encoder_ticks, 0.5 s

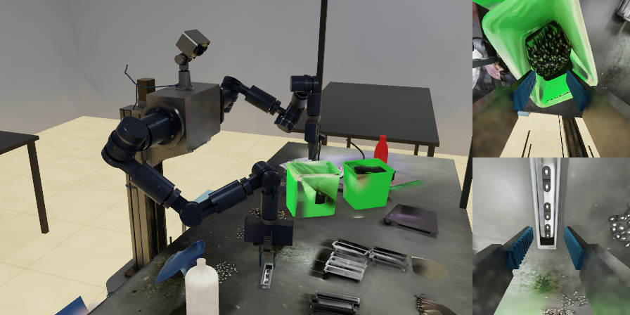R joints 141 -101 55 66 23 -113 -63, 515 -255 44, -1 0 -100, -97 -23 1, 40. L joints -153 -84 141 -92 -59 123 -74, 519 271 262, 1 0 -100, 12 -99 1, 41. Torso joints 529. Base. Camera 940 -1519 911, -37 86 -34, 92 39 0
3656,902,2669,2793,2311,761,1329,40,302,1088,3647,1004,1379,3445,1206,41,529,0,0,2048

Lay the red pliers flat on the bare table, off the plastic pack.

3682,899,2680,2811,2322,719,1337,40,302,1088,3647,1004,1379,3445,1206,40,529,0,0,2048
